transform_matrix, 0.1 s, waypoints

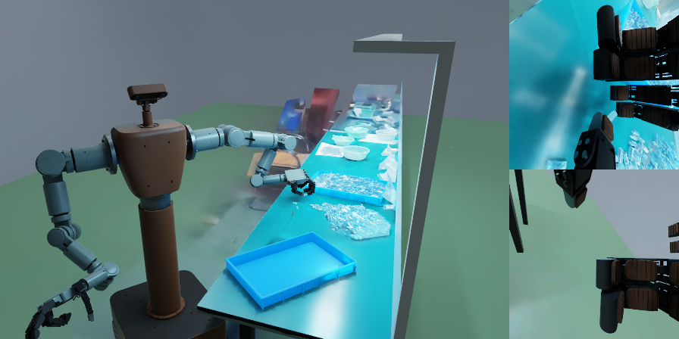R 473 -443 -15, 67 24 -70, -23 97 11, 144, tips -79 -43 124, -125 -204 92, -101 -217 86, -14 -82 62, 5 -92 53. L 139 772 31, 2 18 -98, 11 98 18, 14, tips -69 84 98, -72 115 108, -44 110 99, -12 83 61, 8 92 53. Base. Camera 1593 -466 863, -80 50 -34, 53 85 0
right matrix: -0.703 -0.233 0.672 0.473 -0.090 0.966 0.240 -0.443 -0.705 0.108 -0.700 -0.015; gripper: 0.144; thumb: -0.079 -0.043 0.124; index: -0.125 -0.204 0.092; middle: -0.101 -0.217 0.086; ring: -0.014 -0.082 0.062; little: 0.005 -0.092 0.053
left matrix: -0.994 0.111 0.019 0.139 0.113 0.978 0.178 0.772 0.002 0.179 -0.984 0.031; gripper: 0.014; thumb: -0.069 0.084 0.098; index: -0.072 0.115 0.108; middle: -0.044 0.110 0.099; ring: -0.012 0.083 0.061; little: 0.008 0.092 0.053
base: 0.000 0.000 0.000

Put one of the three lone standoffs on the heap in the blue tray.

right matrix: -0.704 -0.230 0.672 0.473 -0.092 0.968 0.235 -0.443 -0.705 0.104 -0.702 -0.015; gripper: 0.145
left matrix: -0.994 0.112 0.017 0.139 0.113 0.981 0.156 0.773 0.001 0.157 -0.988 0.048; gripper: 0.012; middle: -0.044 0.111 0.100; ring: -0.012 0.082 0.061
base: 0.000 0.000 0.001
